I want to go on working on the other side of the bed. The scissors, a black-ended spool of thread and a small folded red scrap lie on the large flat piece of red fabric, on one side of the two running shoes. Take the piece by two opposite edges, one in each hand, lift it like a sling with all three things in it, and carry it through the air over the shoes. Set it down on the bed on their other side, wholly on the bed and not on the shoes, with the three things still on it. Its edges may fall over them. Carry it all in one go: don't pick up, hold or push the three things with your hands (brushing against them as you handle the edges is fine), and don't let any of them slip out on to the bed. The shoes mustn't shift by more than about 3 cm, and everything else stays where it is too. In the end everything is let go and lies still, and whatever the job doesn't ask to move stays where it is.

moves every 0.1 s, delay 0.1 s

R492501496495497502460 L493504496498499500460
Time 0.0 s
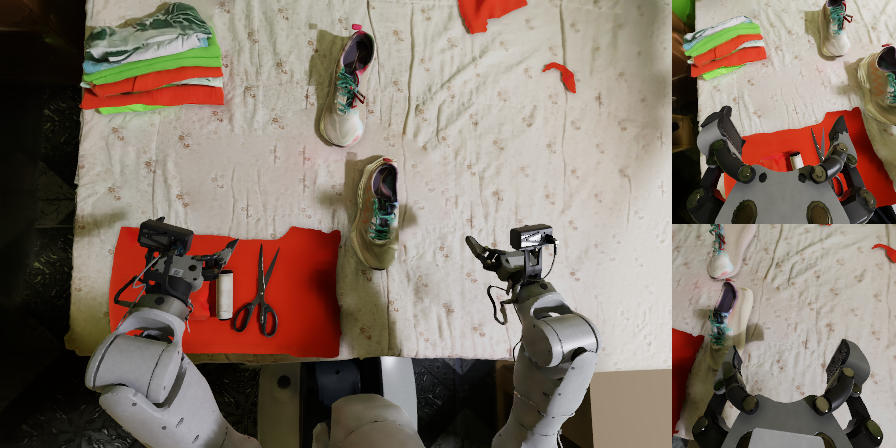C582 R605675257489562578599498515121e617666137 L455665255519558579597503475121e471662141

R483503493491493504460 L486508493497499500460
R477501492489491505460 L479512489495498501460
R475502491487490505460 L477514487494498501460e479495490
R474500491486489505460e515497528 L476514487494498501460e475494488
R474500491486489505469e521494530 L475515486493498501470
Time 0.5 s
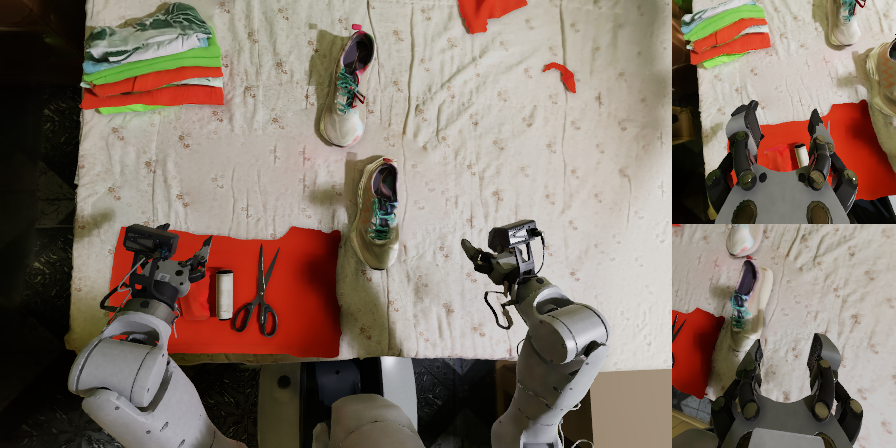C582 R593677252471575559595514529050e620665145 L446670251517564575597502477049e466661139

R476502490487489504484 L475515486493497500485
R474503490486489504494 L475514487494497501495
R474504488486490503500e548476532 L475514487494498501500e477491488
R477506488487491501500 L476514486494498501500e473489486
R475506487489492502500 L475515485493498501500
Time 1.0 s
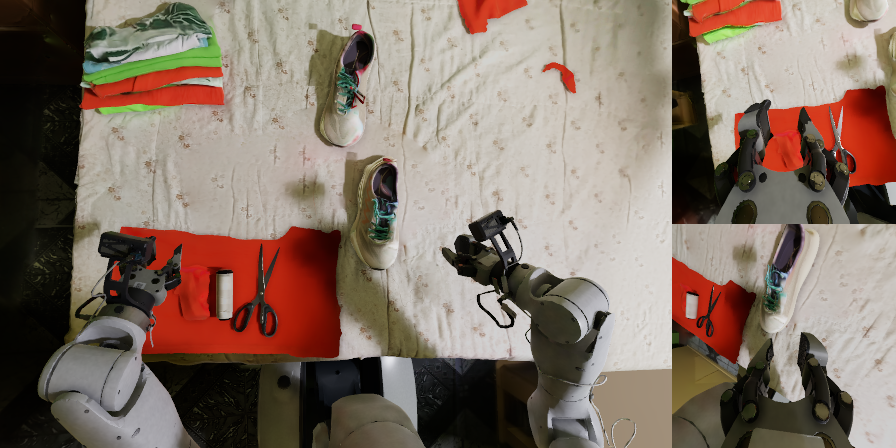C582 R578678245455583533586531540035e634659159 L434676245513572568598501481035e457657135

R472506486489493502500e512486522 L477515486493498500500
R471506485491495502500e507490518 L475514487494498501500
R473507486493497501500 L476514487494498501500e479487490
R471508484494498500500 L476514486494498500500e476485488
R469507482495499500500e497497510 L475515485493498501500
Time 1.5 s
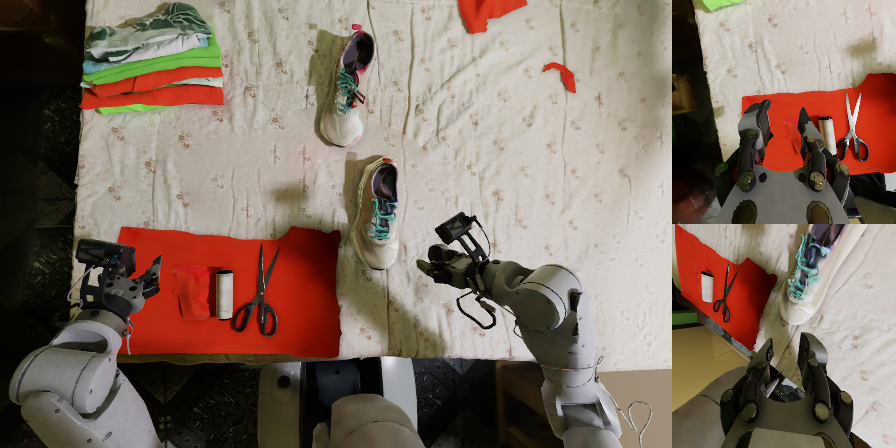C582 R564682238451585517583540540035e637655167 L423683239510578561599499484035e448653132

R468507482496501500500e501496509 L476515486493498501500
R472508483498502498500 L476513487494498501500
R472508482500503497500 L476513487494498501500e482486494
R469508480501503498500e495500506 L476513487494497500500e480484493
R468509479501503498500e496498508 L476515485493498501500
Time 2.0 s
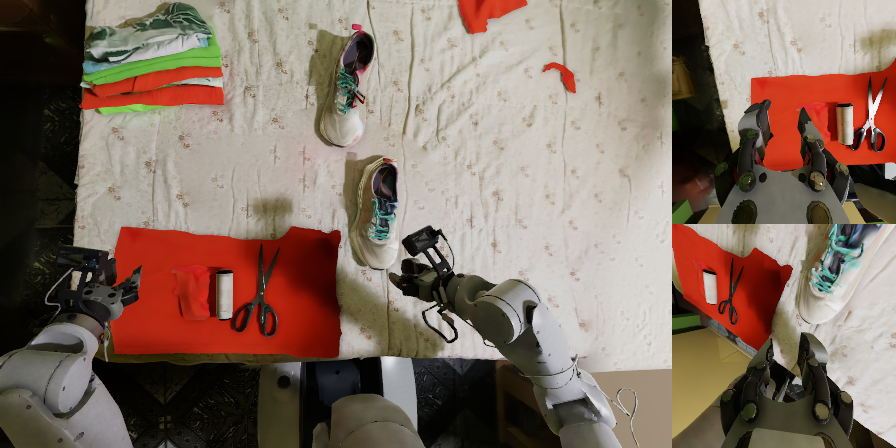C582 R549685230453587517586539534035e633656170 L411689233507585553599499488035e441648131

R472510480501504497500 L478516486493498501500
R471511481501505496500 L479517487494498501500
R470512480501505496500 L479517488494498500500e488489501
R471516481501504496500 L479518489495499500500e487488502
R473519482501505495500 L479519488494499501500
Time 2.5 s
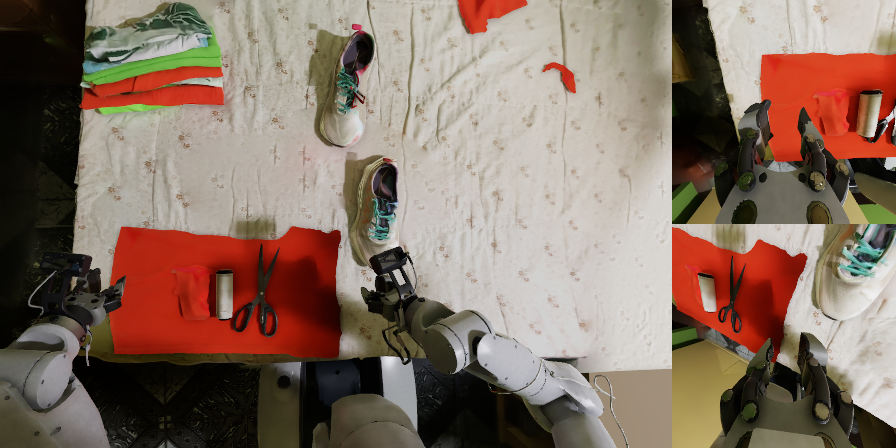C582 R536692222462590523591532525035e626658170 L400697227505589545600499491035e435643131

R477523483500506494500 L482523488494499501500
R478525483500506494500 L483521492495499501500
R480529483499507494500 L484522492495499500500
R481530482498507494500 L485522493495499500500
R488519488498504496500 L491514496
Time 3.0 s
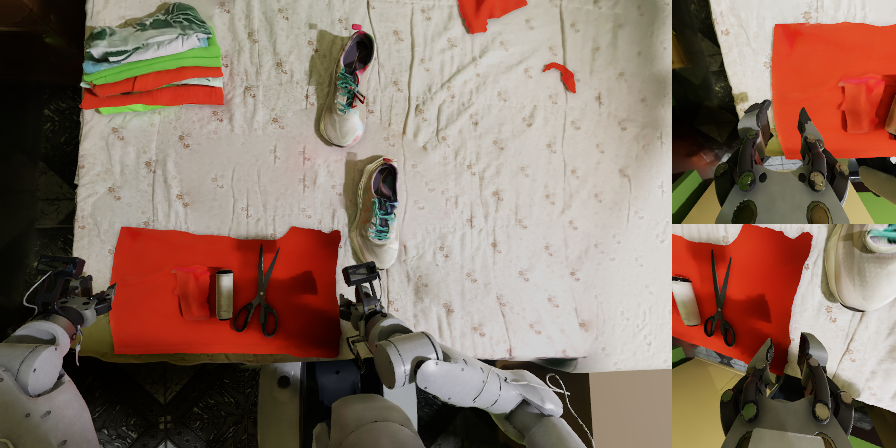C582 R528705217477593530597519514035e612664163 L392708222503593536600499493035e432641135

R491516490498503497500 L494512497498500500500
R494517495500504496500e477505477 L493513497
R494519493499504496500e475505474 L493514496498500500500
R494515492499503497500 L495510498
R496512495499502498500 L497507500498500500500
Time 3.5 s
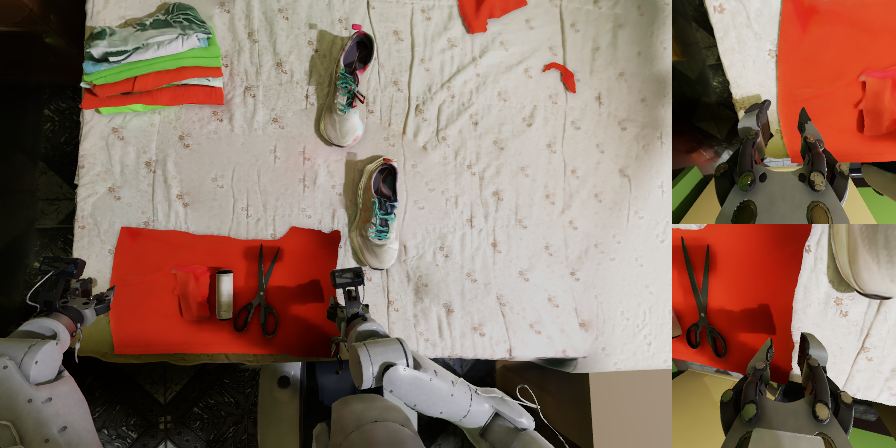C582 R525713214485594530599513508035e600666154 L389714220503594533600499493035e432640138

R497510496500502498500e484501482 L497506499e495495503
R497508497500502498500e481501478 L497505499e495494501
R496508494 L497505498
R497507496499502499500 L498507497499499500500
R499507498e484498484 L498506499
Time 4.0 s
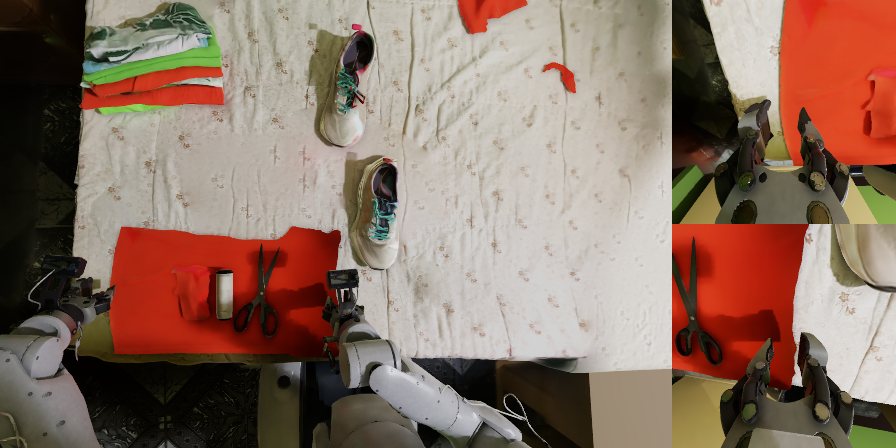C582 R524717213489595531599510505035e594667148 L387717220503595531600499493035e430639139

R497507498500501498500e484498484 L499505500499500501500
R497506495 L500503500
R498502497
hold
hold
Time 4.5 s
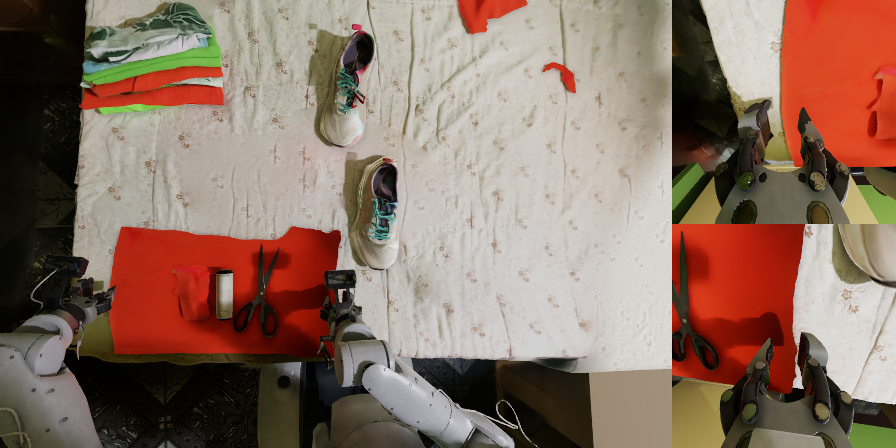C582 R524718213491595531600508504035e591666144 L387718220502595530600500493035e431639140

hold
R500506499499499500500 L500507500
R500512499499498500500 L500512500
R501510500 L501510499
R501509499500498500500 L501508500
R501509500 L501508501
R502511499500498500500e499500493 L502509500
